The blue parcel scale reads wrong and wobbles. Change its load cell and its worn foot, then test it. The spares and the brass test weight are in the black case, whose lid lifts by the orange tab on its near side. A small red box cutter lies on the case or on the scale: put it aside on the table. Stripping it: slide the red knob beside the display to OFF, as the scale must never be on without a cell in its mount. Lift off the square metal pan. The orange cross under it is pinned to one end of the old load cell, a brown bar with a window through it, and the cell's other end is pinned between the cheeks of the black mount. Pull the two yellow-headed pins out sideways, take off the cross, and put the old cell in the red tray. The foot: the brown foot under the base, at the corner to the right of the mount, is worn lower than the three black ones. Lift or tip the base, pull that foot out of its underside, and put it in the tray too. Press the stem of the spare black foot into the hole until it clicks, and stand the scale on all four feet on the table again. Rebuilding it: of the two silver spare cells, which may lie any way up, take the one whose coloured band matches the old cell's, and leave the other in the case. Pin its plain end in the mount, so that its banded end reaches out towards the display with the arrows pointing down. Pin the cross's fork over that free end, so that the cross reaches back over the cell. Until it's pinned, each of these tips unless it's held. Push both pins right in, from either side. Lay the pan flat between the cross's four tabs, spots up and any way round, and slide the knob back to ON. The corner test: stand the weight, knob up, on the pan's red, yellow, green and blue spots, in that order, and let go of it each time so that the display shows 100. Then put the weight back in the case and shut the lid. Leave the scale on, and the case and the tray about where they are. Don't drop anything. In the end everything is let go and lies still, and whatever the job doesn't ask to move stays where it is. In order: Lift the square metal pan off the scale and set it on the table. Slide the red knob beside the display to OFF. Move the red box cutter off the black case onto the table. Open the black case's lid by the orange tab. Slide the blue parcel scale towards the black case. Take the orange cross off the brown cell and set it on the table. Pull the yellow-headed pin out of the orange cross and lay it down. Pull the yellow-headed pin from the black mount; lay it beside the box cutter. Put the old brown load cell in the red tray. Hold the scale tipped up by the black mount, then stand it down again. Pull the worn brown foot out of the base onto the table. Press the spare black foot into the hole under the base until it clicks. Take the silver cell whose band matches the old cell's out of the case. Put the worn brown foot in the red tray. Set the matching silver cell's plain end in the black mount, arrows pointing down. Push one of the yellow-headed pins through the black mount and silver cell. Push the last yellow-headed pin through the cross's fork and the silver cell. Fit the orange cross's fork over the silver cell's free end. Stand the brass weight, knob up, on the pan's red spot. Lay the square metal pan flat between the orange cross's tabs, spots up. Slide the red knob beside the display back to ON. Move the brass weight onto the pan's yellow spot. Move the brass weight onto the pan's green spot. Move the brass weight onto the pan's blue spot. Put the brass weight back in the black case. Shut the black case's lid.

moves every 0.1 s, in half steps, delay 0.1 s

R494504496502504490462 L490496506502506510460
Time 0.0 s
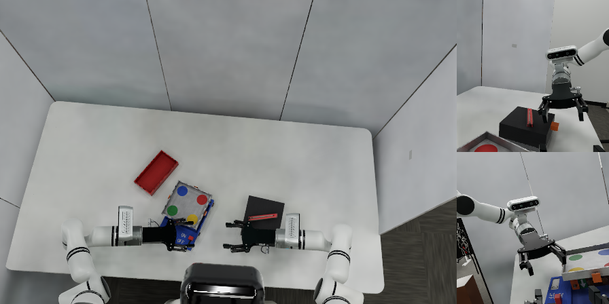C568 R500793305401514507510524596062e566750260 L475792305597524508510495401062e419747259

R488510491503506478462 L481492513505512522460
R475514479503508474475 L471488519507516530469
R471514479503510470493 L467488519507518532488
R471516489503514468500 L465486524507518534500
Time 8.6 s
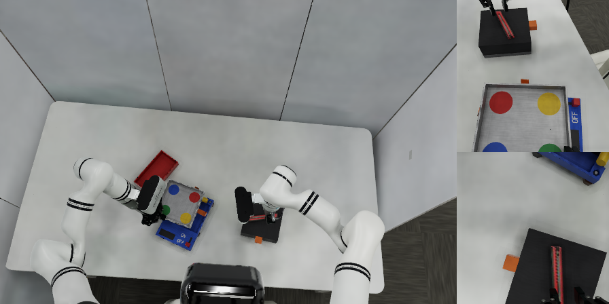C568 R532802323500600501485499599025e574719292 L451793316538592487468500405002e406730278

R492526498 L445504476500482500499
R492530494 L431508469500478502499
R494526496 L435508469500478500499
R498524496 L433510469498478500499
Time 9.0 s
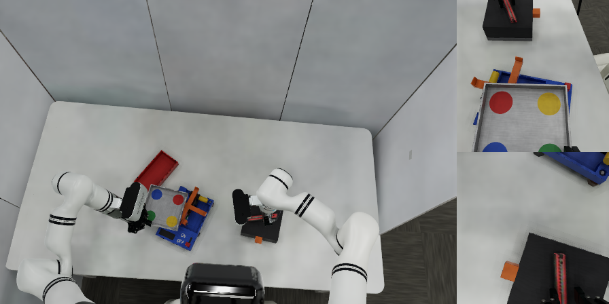C568 R530807323500600501485499599025e572721291 L440794311539592492480501402002e400732268

R498522496 L435510471498480500499
R498514496498502500482 L439520473500480500499
R498506496498502500482 L441532475500480502499
R498502498500500500491 L443536474498482502499
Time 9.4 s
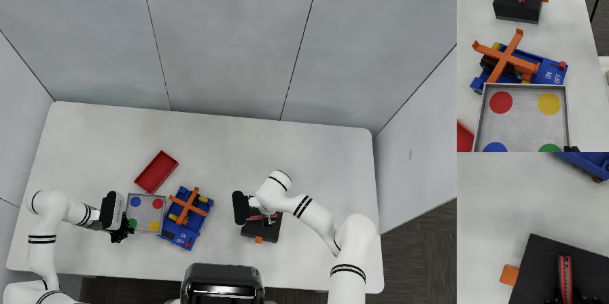C568 R530811323500600500486500599016e572723290 L428797306540592498495500400002e395733257

R496500498500500500492 L449542478500484500499
R496500498500500500492 L453550480500484500499
R498500498500500500492 L459554480498484500499
L469556483498488500499
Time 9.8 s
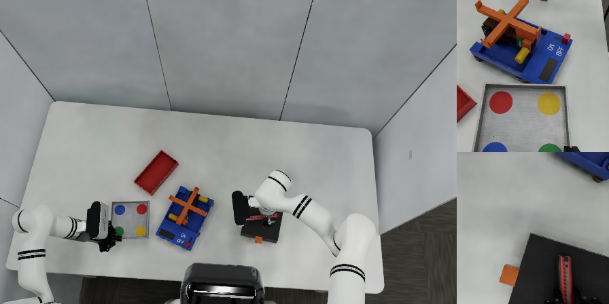C568 R530811323500600500486500599016e571723291 L417806301539592502506500400002e394734249

L477552487500490500499
L486542491500494498499
R498488500 L494536494
R500476500 L500532500
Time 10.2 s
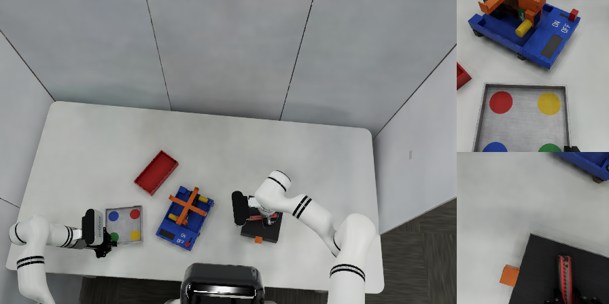C568 R530811323500600500486500599016e571723291 L412816299539592504512500401002e395736246

R502472504 L506526502
R506478506 L506520502
R504482504 L504514500
R504484504 L504510500
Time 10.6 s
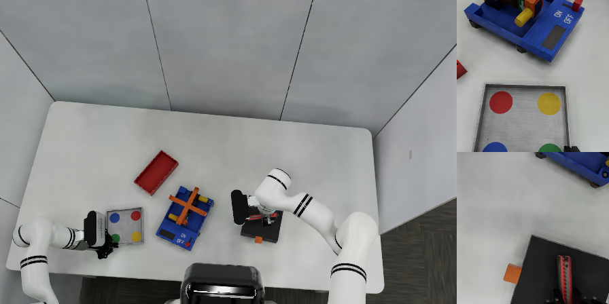C568 R530806322500600500486500599016e572721291 L412821299539592505512500401002e396737246

R504484504 L504508500
R504486504 L504506500
R502486504 L502506502
R502486504 L502506500
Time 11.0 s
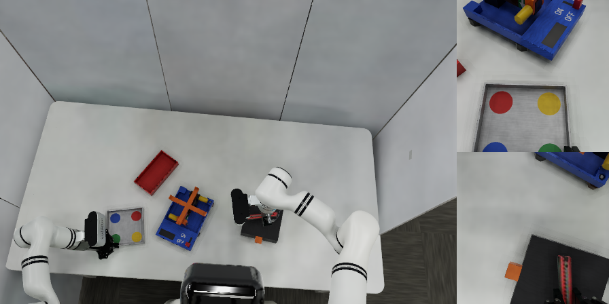C568 R530804322500600500486500599016e572720292 L412822299539592505513500401002e397737247

R504490504 L504504500
R504494504 L504502500500500500517
R504496502 L504502500500500500517
R502498502 L502502500500500500512
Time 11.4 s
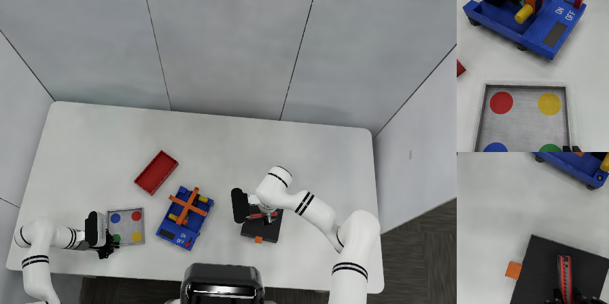C568 R530803322500600500486500599016e572719292 L412822299539592505512500401010e397737247

R504498504
R504498504
R504498502
hold
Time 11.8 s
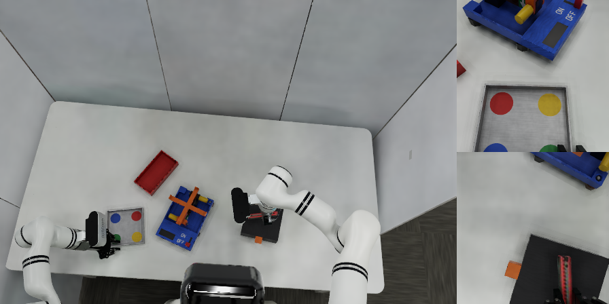C568 R530802323500600500486500599016e573719292 L412823299539592505512500401017e397737247

hold
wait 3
R518502493500490500490 L490472498500502500500
R535502486500480500490 L480444499502506502500
R533504487500486500490 L478450501502506502500
